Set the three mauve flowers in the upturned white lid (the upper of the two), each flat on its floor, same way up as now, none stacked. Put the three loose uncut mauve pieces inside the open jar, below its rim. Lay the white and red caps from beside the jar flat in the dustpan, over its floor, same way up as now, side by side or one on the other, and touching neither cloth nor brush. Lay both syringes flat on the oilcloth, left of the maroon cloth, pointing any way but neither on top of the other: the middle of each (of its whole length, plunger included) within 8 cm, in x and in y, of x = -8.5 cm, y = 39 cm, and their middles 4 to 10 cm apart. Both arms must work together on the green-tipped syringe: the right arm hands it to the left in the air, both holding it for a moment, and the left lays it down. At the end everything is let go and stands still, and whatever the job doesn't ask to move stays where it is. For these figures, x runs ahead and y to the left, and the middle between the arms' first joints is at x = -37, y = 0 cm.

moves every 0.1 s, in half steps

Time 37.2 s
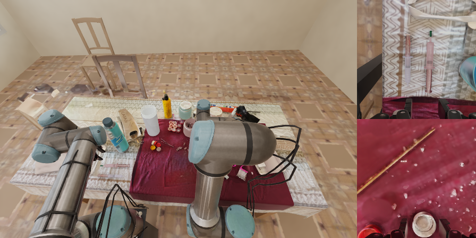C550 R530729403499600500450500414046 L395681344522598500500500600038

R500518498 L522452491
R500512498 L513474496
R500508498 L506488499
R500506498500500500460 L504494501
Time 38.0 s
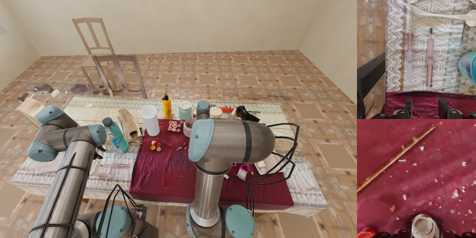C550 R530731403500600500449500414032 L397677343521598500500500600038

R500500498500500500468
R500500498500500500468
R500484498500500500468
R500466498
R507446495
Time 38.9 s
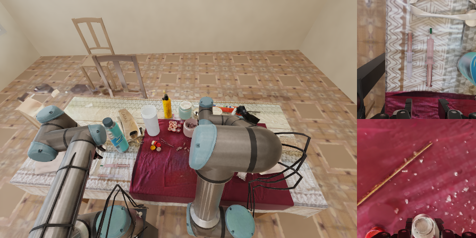C550 R534722401499600500450500414032 L397677343521598500500500600038

R630430441500490500490
R657444427500488500490
R675456418500486500490
R688474412500486500490
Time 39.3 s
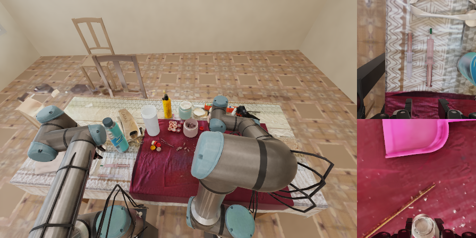C550 R552715393499600500454499411032 L397677343521598500500500600038

R692488408502486500490
R688506410502486500490
R681520413502486500490
R657534425502488500490
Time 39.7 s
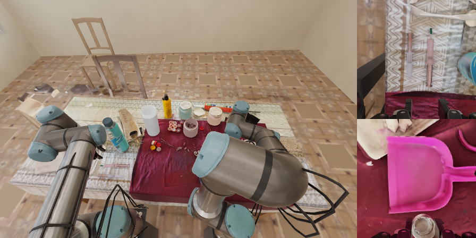C550 R575715382499600500459500409032 L397677343521598500500500600038

R637546436500490500490
R598554454500494500490
R566560468
R537556481
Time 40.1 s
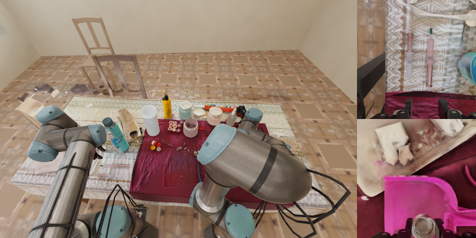C550 R588721376499600500462500408032 L397677343521598500500500600038

R520550489
R511540496
R506532499
R502520498
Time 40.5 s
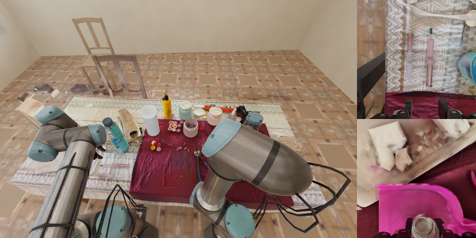C550 R590727375499600500462500408032 L397677343521598500500500600038

R502512500
R500506500500500500514
R502502500500500500510
R502500500500500500510
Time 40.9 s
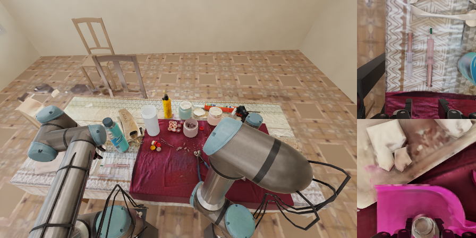C550 R590728375499600500462500408032 L397677343521598500500500600038

R502500500500500500510
R500498500500500500510
hold
hold
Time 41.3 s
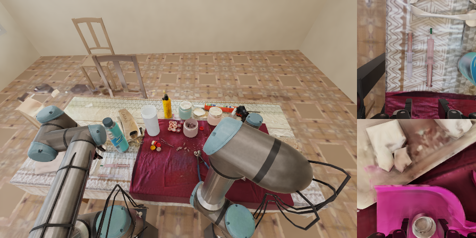C550 R590728375499600500462500408042 L397677343521598500500500600038

hold
R500482500
R500464502
R490446513500498498506
R479432521500496498506
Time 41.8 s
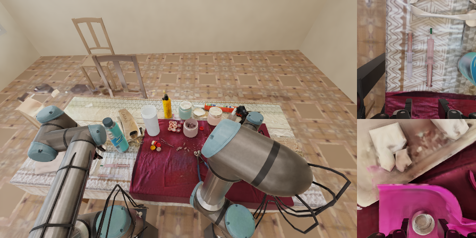C550 R590725375499600500462499408042 L397677343521598500500500600038

R446426548500492500506
R418422570500488500506
R386422596502484500500
R363424614502478500500
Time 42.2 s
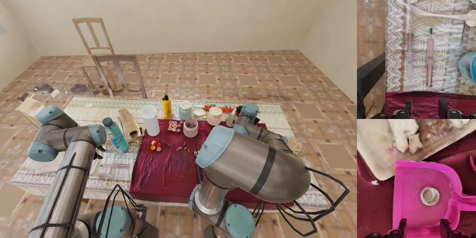C550 R581716383499600500466500406048 L397677343521598500500500600038

R347428628502474500500
R336432635500472500500
R329436638500470500500
R327440639500470500500
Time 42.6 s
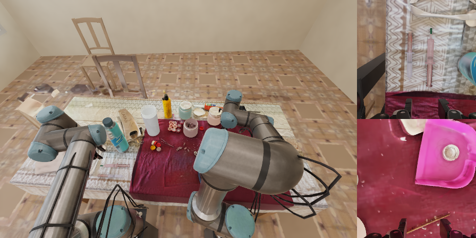C550 R565708397499600500476500403048 L397677343521598500500500600038

R329448636500472500500
R332454634500474498500
R352472617500480498500
R371486600500486500500
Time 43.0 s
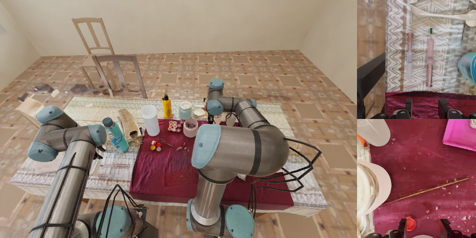C550 R545702413500600500487500401048 L397677343521598500500500600038

R408508571500490500500
R438526547
R463526529
R479522517
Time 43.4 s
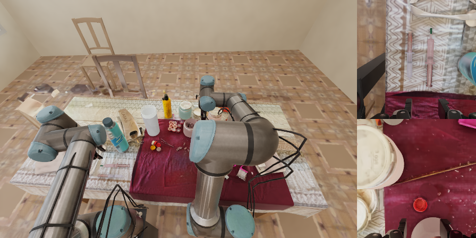C550 R534703421500600500491500400048 L397677343521598500500500600038

R489514508
R493508505
R497506504
R498504502
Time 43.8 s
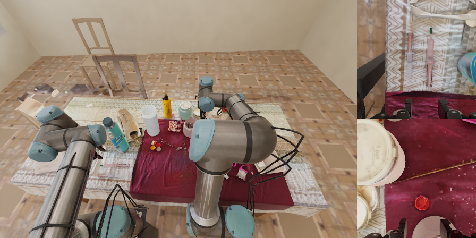C550 R533704422500600500491500400048 L397677343521598500500500600038

hold
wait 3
R504514499
R509528497
R515562496
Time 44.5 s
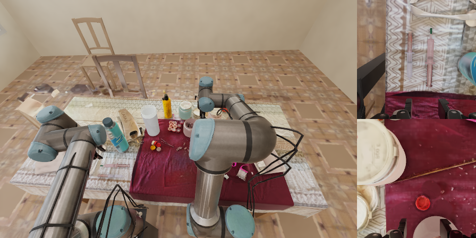C550 R533706423500600501491501400048 L397677343521598500500500600038

R521592493
R517610493
R511620492
R505610493
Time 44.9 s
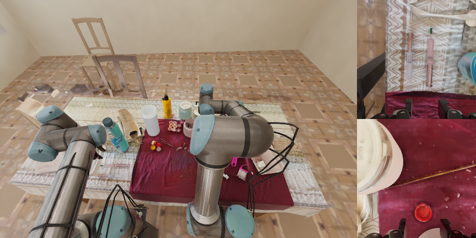C550 R535718422500600501491501400048 L397677343521598500500500600038

R503596494
R501576496
R501560496
R501546496
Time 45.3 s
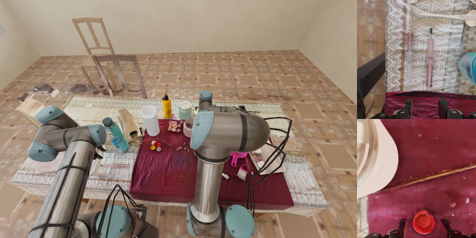C550 R535727422500600501491501400048 L397677343521598500500500600038

R500536498
R500524498
R500516498
R500508498
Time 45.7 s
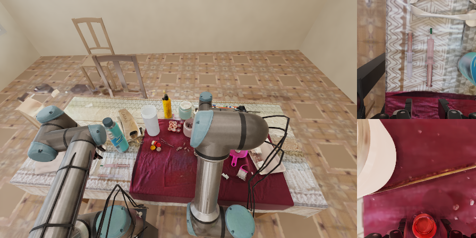C550 R535730422500600501491501400048 L397677343521598500500500600038

R500504498
R500502498498502500460
R500500498498502500460
R500500498498502500460
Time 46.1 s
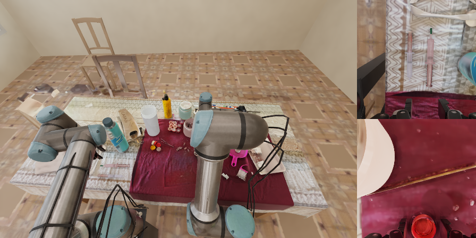C550 R535731421500600500491500400048 L397677343521598500500500600038

hold
R502498500500502500464
R500500500500500500468
R500500500500500500468
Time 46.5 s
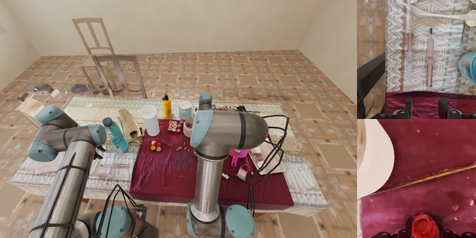C550 R535731421500600500490500400032 L397677343521598500500500600038

R500482500500500500468
R500462500
R509440491
R518420487502502500490
R547414461502508500490
